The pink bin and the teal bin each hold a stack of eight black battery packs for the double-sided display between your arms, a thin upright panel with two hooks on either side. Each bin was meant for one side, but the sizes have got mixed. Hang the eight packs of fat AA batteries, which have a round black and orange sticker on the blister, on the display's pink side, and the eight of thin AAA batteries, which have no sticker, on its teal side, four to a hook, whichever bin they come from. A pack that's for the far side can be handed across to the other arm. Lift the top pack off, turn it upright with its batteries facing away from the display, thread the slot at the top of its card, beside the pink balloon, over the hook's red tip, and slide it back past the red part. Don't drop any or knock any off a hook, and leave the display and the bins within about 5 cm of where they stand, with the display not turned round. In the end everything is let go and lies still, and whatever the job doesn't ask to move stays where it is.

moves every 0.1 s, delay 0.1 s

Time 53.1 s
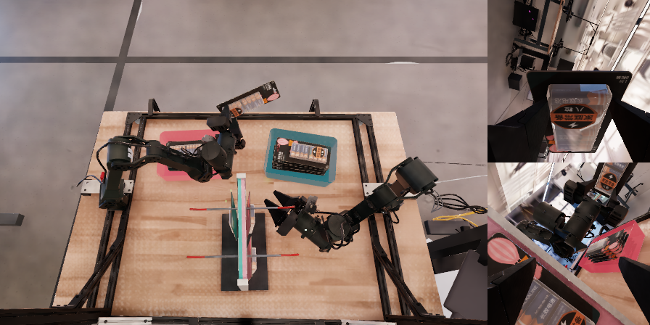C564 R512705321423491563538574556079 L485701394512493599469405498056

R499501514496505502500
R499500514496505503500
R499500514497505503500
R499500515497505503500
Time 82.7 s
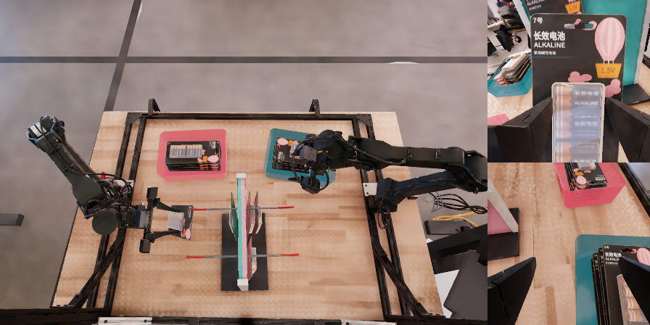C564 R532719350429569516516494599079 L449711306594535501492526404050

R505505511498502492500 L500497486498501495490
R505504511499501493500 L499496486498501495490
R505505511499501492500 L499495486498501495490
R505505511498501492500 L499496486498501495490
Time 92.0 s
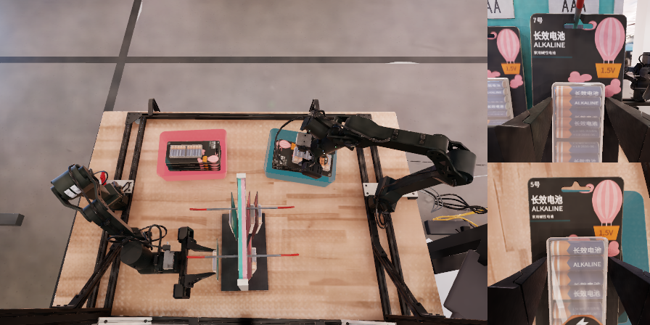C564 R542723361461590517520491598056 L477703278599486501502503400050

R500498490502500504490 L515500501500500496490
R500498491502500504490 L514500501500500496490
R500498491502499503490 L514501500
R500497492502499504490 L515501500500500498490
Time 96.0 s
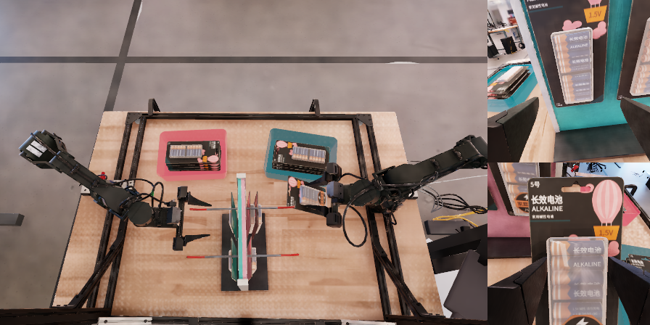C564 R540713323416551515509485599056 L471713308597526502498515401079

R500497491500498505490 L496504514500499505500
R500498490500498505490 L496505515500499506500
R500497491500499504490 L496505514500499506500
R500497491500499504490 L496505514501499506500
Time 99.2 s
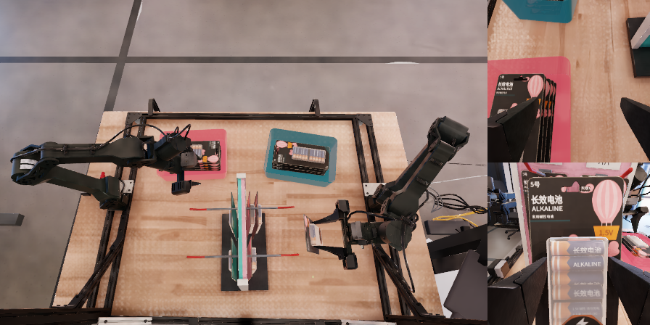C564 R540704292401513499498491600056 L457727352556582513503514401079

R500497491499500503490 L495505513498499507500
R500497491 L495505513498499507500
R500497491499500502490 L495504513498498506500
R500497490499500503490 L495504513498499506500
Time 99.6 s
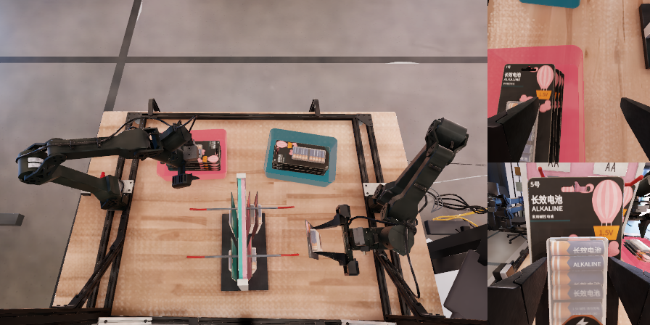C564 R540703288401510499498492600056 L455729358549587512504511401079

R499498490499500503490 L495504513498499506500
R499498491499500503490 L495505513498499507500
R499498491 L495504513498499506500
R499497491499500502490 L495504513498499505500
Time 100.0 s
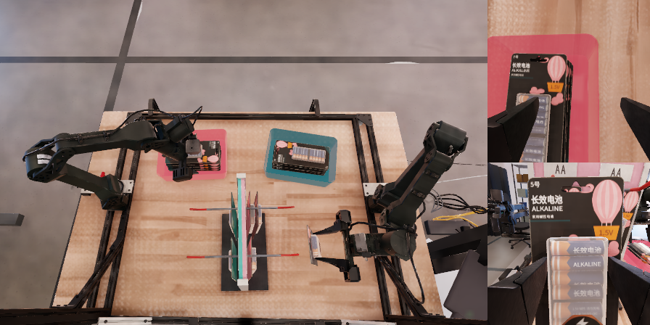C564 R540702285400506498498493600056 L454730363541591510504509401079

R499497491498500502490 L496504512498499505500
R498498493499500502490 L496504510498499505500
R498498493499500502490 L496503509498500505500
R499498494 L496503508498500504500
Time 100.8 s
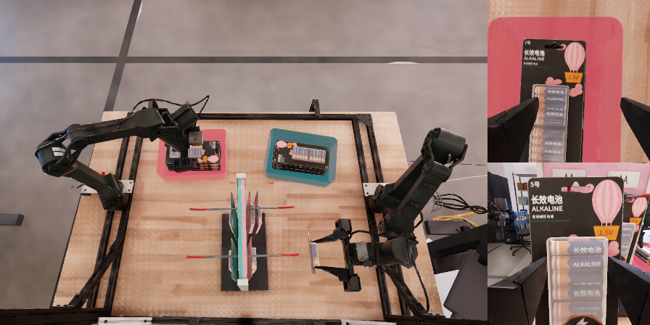C564 R539700279400501499499496600056 L451732370531595506505505400079

R498500496499500501490 L497502506
R498500497 L497501505499500502500
R498499498 L498502504
R499499497499501501490 L498502504499500502500
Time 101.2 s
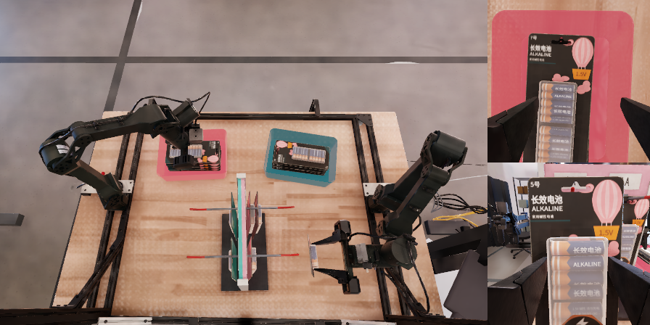C564 R538700278400500499499497600056 L450733373528596505505504400079

R499499498 L498502503
R498500499 L499501503499499502500
R497500500 L498502504
R496500500 L498502504499500502500
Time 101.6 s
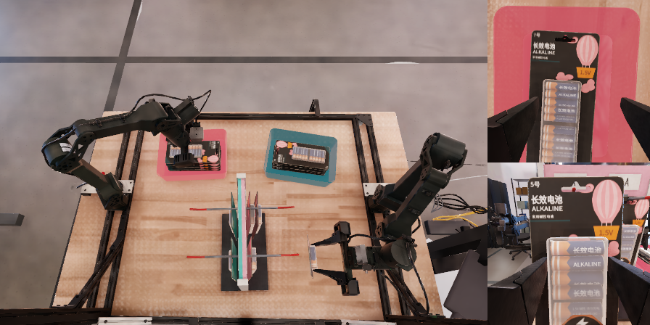C564 R537700278400499500500498600056 L450733374527596505505503400079

R496500499 L497502504499500503500
R496500500 L498501504
R496499500 L498501504499500502500
R496500499 L498502505
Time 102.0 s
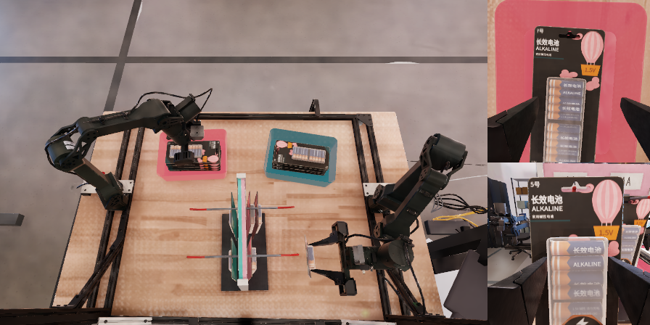C564 R536700278400499500500498600056 L449734376524597503505502400079

R498500499 L498501503
hold
hold
hold
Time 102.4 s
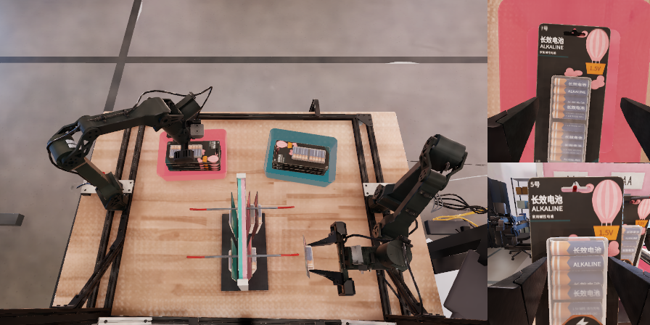C564 R535700277400499500500498600056 L449734377523597503505502400079

hold
R498499500 L500505501499501502500
R496499500 L500510502498504502500
R495499500 L501513503499504502500
R495500499500500499490 L501513503499504501500
R494500499 L502513502
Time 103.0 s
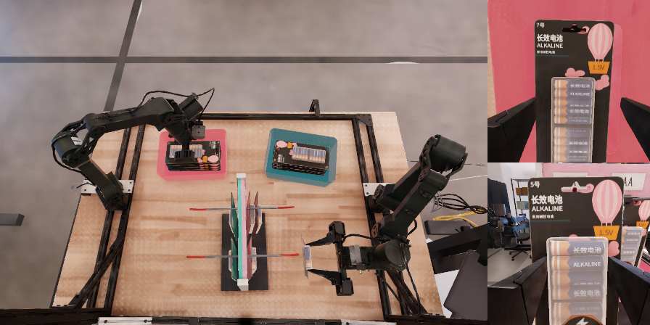C564 R534699277400499500500498600056 L449738378521598500501500400079

R494500500 L502512501
R494501500 L502509500
R494502499 L501507500
R495502499 L500505500
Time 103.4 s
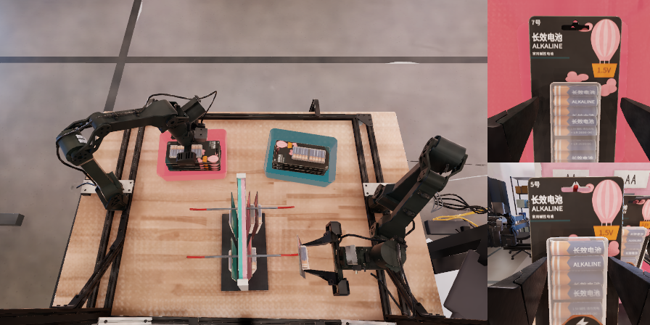C564 R531700277400500500500498600056 L450742378521598500499500400079

R495502500 L500503500
R494502500 L500502499500500501460
R494501499 L500501499500500501460
R494502500 L500501500500500500460
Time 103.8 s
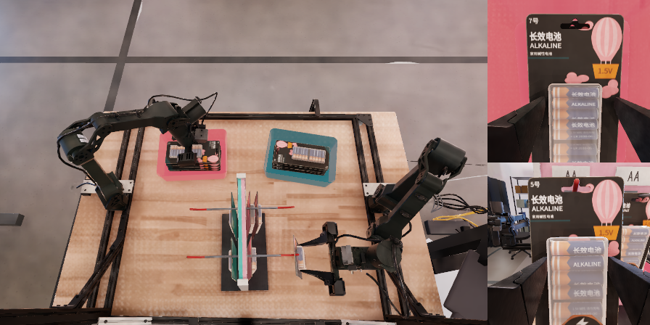C564 R529701277400500500500498600056 L450743378520598500499500400058

R493503500 L500501500500500500460
R490502499500500502490 L500500500500500500460
R487501500500500503490 L500500500500500500460
R486500499500500504490 L499499501
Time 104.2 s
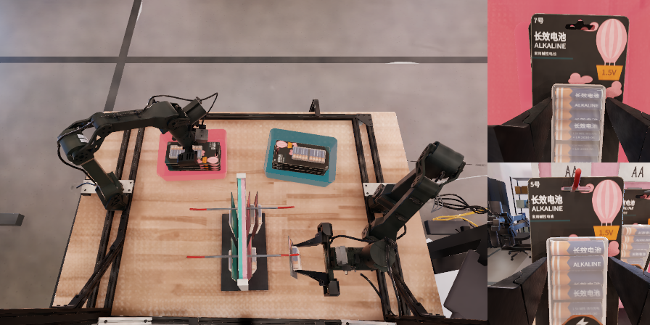C564 R526702277400499500500498600056 L450743378520598500499500400050

R486501499500500504490 L500498500
R486502499500500504490 L500494500
R486500499500499504490 L501491500
R486501500500500504490 L501489500
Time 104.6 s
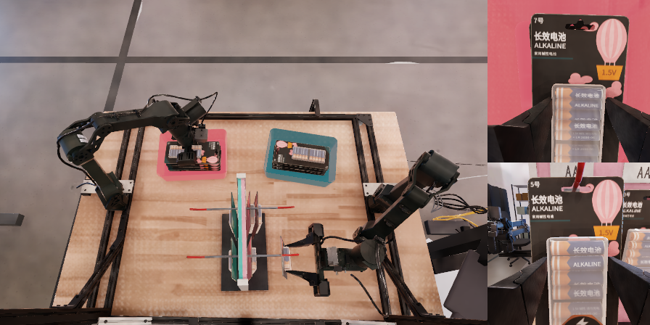C564 R521702277400494500501498600056 L450743378520598499499500400050

R486501500500500504490 L501488500
R491500500 L500491501
R492500500500500502490 L500492500
R491500499500500502490 L500491500
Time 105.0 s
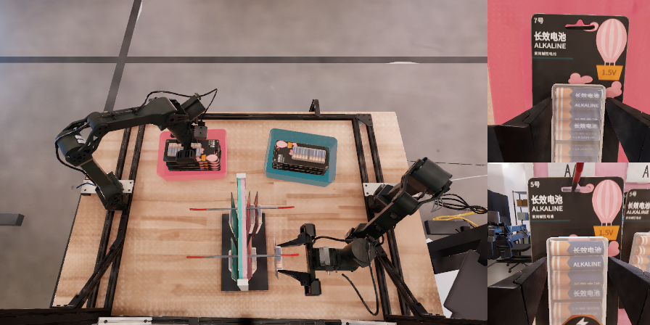C564 R515702278401489500501498600056 L450739378520598499499500400050

R491500500500500503490 L501491500
R492500499 L501495500
R492500499500499502490 L501498500
R493501500500500502490
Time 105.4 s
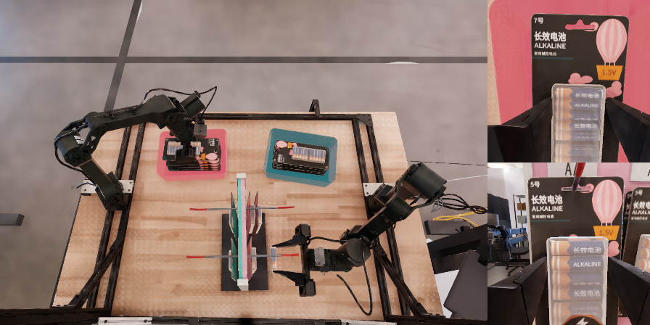C564 R512702277401486500501498600056 L450736378520598499499500400050

R494501500
R494500500500500502490
R494500499
R495500499500500502490
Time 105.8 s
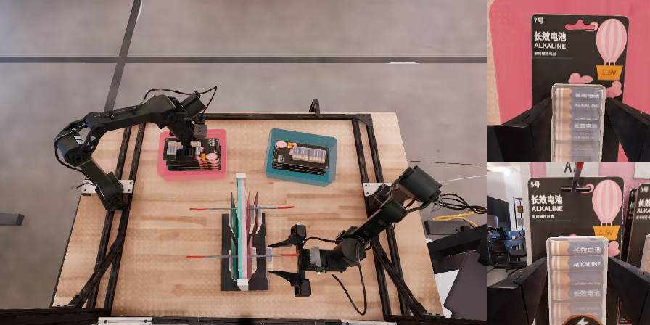C564 R509703277401484500501498600056 L450736378520598499499500400050

R495500500
R495501501500500502490
R496500500
R496499499
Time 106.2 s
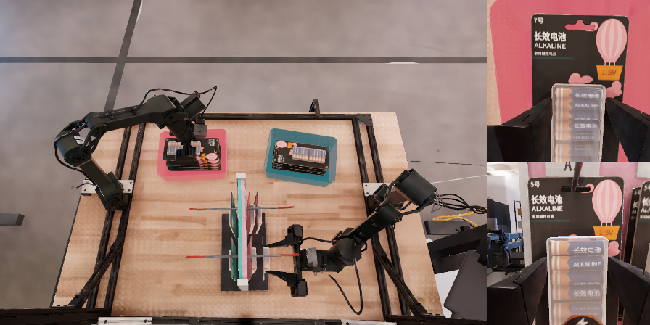C564 R507703277402481500501498600056 L450736378520598500499500400050

R495500500500500501490
R495500500
R496501500500500502490
R495500500
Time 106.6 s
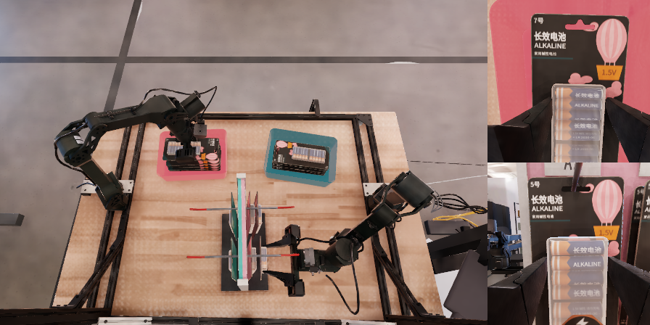C564 R505703277402480500501499600056 L450736378520598500499500400050

R495500500
R497500499
hold
hold
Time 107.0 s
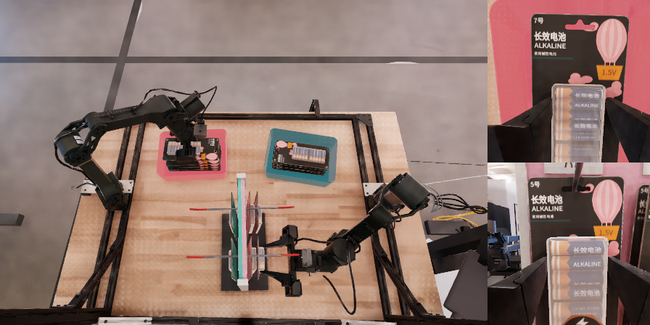C564 R504703277402479500501498600056 L450736378520598500499500400050

hold
R500501500500500501525 L500496496502499498490
R500501500500500501525 L500493491503499496490
R500500500500500500522 L501492490504499496490
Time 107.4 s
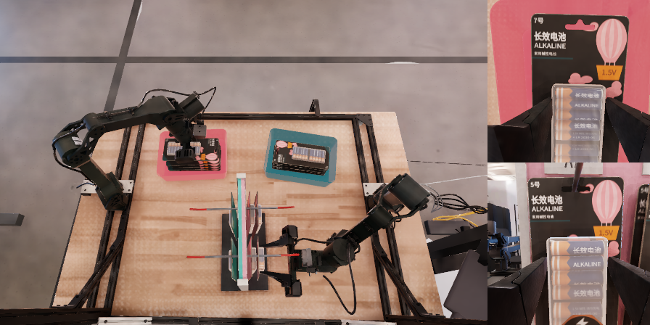C564 R504703277402478500501499600066 L450735377522598501500501400050

R502501500501500499505 L501493491503500496490
R505500501 L500494490503500496490
R510500501 L499494489503499496490
R513501501 L500494487504499496490
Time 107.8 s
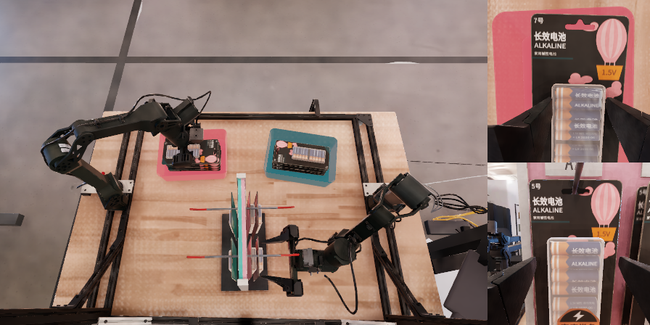C564 R505703277402479500500498600079 L450733373527596505500505400050

R512500501 L501495489503500496490
R511501503497500499500 L501495489503500496490
R511502505495500498500 L500495490502500496490
R510504508491501496500 L500495488502500496490
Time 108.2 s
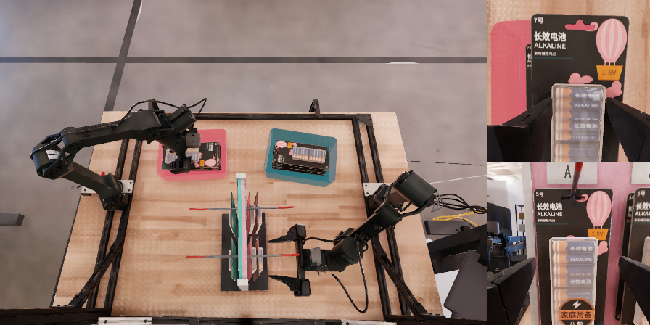C564 R510702278402479500500500600079 L450730368533594509501509400050

R510505511489501494500 L500496488502500496490
R509505512488501494500 L500496488503500496490
R508504512489502495500 L500496489503500496490
R507504512489502495500 L500496488502500496490
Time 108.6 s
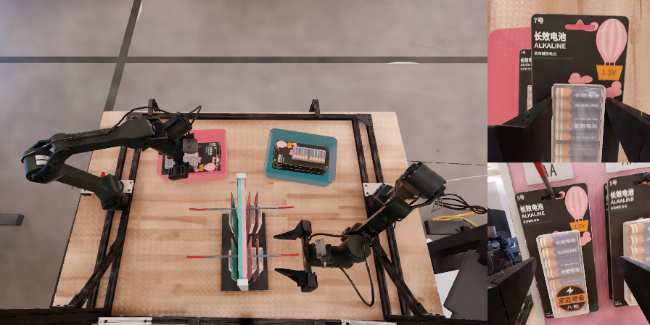C564 R514704281401486504502515599079 L450728363538592512502512401050

R507504512489501495500 L500496488502500496490
R507505512489501495500 L501496489502500495490
R507505513489502496500 L500496488502500495490
R507505513489502496500 L500496488502500495490
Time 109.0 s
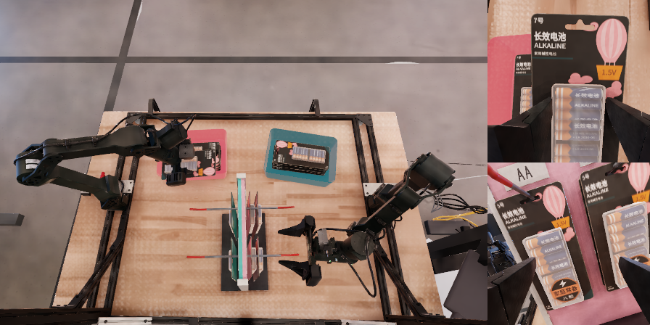C564 R517705286401493508506530595079 L450727358544589515502515401050

R506505514489503496500 L500496488502501496490
R506505513489503496500 L501496488502501496490
R506505513490503497500 L501496489502501495490
R506505513490503497500 L501495488501501495490
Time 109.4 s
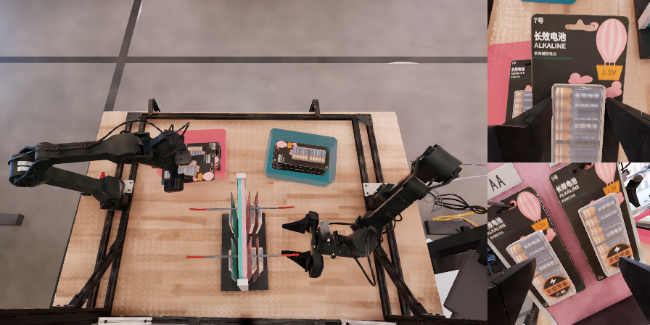C564 R520706291401500512511544589079 L451725353549586516502517402050

R506505513490503497500 L500496488501501495490
R506505513490502497500 L500496488501501495490
R506505513490503497500 L500497489501500495490
R506505513490503497500 L500496488501501495490
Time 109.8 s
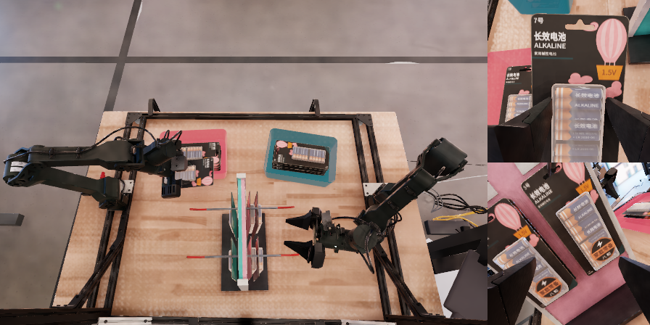C564 R522708296401505516516554583079 L451724349555582516502518402050

R506505513490503497500 L500496488501501495490
R506504513489503498500 L500496488501501495490
R506505513490504498500 L500496488501501494490
R506505513490504498500 L501496488501501494490
